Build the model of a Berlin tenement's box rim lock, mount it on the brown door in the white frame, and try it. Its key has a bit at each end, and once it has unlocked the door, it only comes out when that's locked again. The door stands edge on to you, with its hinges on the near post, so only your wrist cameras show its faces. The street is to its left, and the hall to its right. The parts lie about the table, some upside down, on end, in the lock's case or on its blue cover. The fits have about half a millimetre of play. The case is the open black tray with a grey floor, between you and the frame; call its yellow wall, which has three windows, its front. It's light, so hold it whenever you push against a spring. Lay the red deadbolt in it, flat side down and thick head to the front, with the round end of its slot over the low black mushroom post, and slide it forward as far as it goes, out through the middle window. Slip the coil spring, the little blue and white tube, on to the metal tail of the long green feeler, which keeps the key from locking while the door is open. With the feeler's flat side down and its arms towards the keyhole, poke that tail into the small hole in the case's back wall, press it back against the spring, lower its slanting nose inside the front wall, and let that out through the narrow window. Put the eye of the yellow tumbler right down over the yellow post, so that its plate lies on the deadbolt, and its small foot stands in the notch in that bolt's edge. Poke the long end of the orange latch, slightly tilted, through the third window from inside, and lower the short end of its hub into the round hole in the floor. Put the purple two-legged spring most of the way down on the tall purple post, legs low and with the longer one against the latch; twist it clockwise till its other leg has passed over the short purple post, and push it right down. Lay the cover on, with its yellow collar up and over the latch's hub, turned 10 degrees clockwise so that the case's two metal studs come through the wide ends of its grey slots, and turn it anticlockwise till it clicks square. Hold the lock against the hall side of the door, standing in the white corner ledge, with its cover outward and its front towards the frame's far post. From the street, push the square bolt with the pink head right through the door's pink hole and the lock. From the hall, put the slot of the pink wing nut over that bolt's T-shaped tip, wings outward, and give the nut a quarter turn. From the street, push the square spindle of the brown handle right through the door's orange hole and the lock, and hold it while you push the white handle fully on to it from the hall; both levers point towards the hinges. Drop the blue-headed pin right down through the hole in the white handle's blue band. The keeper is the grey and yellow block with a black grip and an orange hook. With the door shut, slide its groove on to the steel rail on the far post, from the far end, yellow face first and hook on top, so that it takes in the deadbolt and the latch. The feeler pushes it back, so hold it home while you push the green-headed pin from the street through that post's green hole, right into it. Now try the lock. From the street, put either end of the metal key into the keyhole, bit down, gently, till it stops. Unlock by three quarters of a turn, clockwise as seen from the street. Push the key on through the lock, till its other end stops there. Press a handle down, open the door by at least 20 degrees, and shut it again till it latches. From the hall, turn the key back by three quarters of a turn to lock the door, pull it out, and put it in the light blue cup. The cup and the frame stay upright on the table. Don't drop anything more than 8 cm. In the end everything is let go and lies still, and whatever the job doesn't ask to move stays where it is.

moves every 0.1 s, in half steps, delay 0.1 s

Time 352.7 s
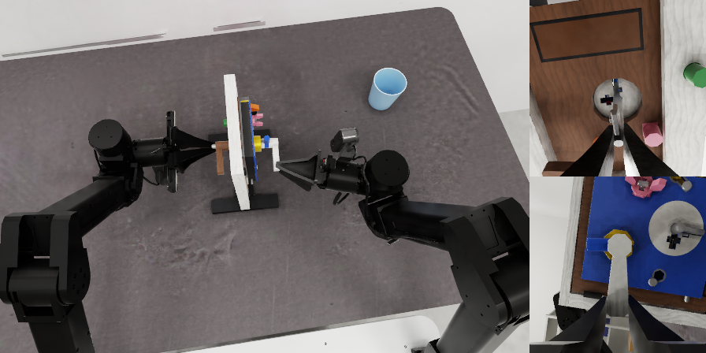C569 R505645308402493517496599516016 L474657323600501508492487599009

L520500499
L520500499
L520500499
L520500499
L514500499
L508500500
L502500500
L501500498500500500492
L504498499511500501492
L506496499521500503492
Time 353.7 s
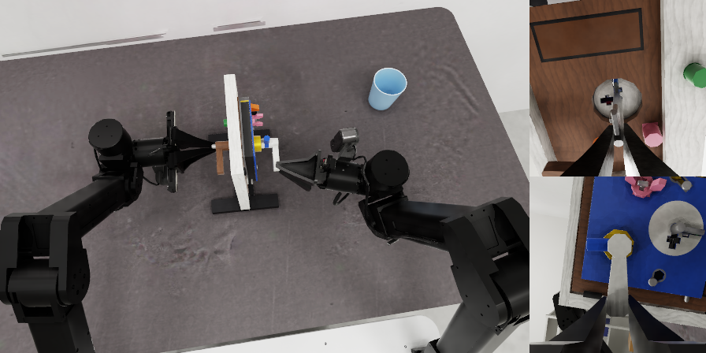C569 R505645308402494517496599516016 L474657323600501508492486599009

L506496501494502499492
L507496504464502496492
L506500501489502499492
L510504498530500503492
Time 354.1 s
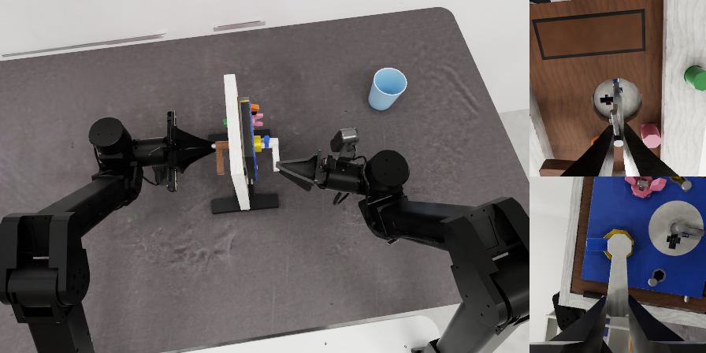C569 R505645308402494517496599516016 L474657323600501508492491599009

L509504496511500501492
L511504495470500497492
L512502497489500499492
L512498499527500502492
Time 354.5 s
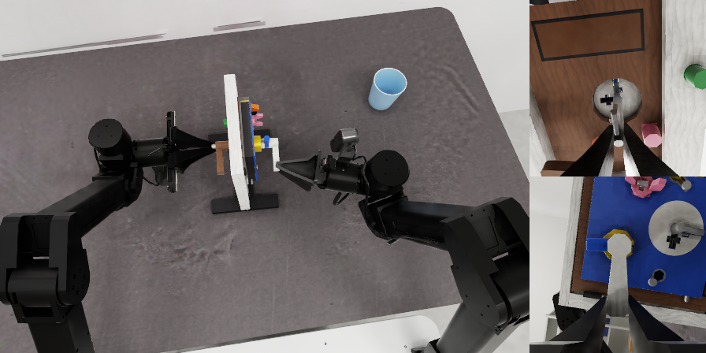C569 R504645308402494517496599516016 L474657323600501509491490599009

L518498500519502502492
L523498501494502499492
L523500501487502499492
L521500501492502500492
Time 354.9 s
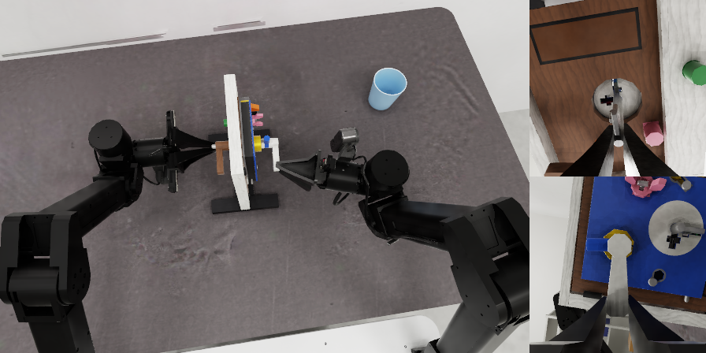C569 R505645308402494517496599516016 L474657323600501509492485599009

L520500499
L520500499
L520500499
L520500499
